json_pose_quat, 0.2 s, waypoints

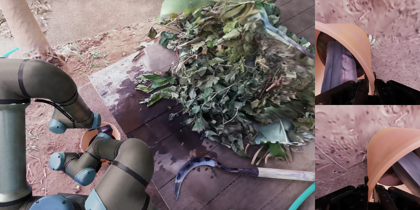R 280 296 -251, 27 -39 -88, 94 29 16, 8. L 464 352 -244, -7 -44 -89, 93 29 -22, 7. Camera 12 14 949, 47 1 -88, 8 -100 3
{"right": {"position": [0.280, 0.296, -0.251], "rotation": [0.233, 0.590, 0.770, -0.073], "gripper": 0.008}, "left": {"position": [0.464, 0.352, -0.244], "rotation": [0.100, 0.557, 0.798, -0.209], "gripper": 0.007}}

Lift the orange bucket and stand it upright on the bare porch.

{"right": {"position": [0.279, 0.333, -0.217], "rotation": [0.226, 0.589, 0.773, -0.071], "gripper": 0.000}, "left": {"position": [0.459, 0.387, -0.216], "rotation": [0.098, 0.555, 0.798, -0.212], "gripper": 0.000}}
